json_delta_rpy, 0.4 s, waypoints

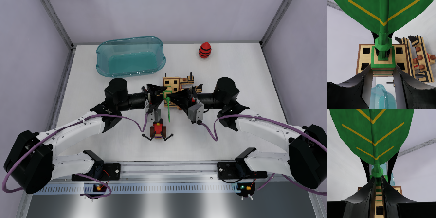R 216 -4 254, -2 100 -1, 50 2 87, 7. L 254 14 233, 24 -96 -13, -50 0 -87, 31. Camera -165 17 872, 48 0 -88, -1 -100 -1

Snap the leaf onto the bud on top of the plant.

{"right": {"position": {"x": 2.5, "y": 0.3, "z": -4.1}, "rotation": {"roll": -0.4, "pitch": 0.5, "yaw": -0.4}, "grip": 0.32}, "left": {"position": {"x": -1.6, "y": -0.7, "z": 0.2}, "rotation": {"roll": 0.0, "pitch": 0.0, "yaw": -0.5}, "grip": 0.21}}
